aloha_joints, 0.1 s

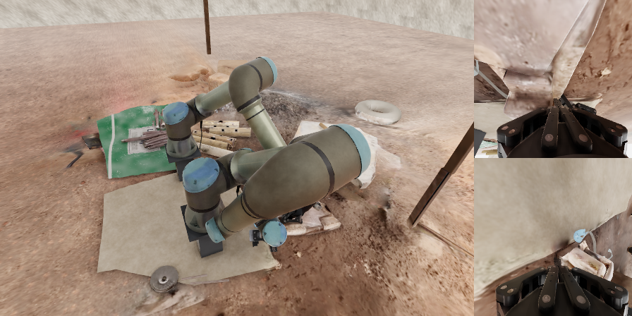R joints 13 -37 158 -186 -67 -62, 261 -288 -164, 30 49 -82, 24 79 56, 0. L joints 33 -35 83 -111 -122 139, 312 -271 -122, -65 4 -76, -12 -99 5, 0. Camera -105 -828 732, 29 74 -60, 93 -36 0
[0.570, -0.606, 1.450, -1.939, -2.125, 2.429, 0.00, 0.233, -0.651, 2.765, -3.239, -1.162, -1.082, 0.00]

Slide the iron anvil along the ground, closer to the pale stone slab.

[0.569, -0.622, 1.467, -1.942, -2.107, 2.435, 0.00, 0.252, -0.659, 2.769, -3.228, -1.164, -1.059, 0.00]
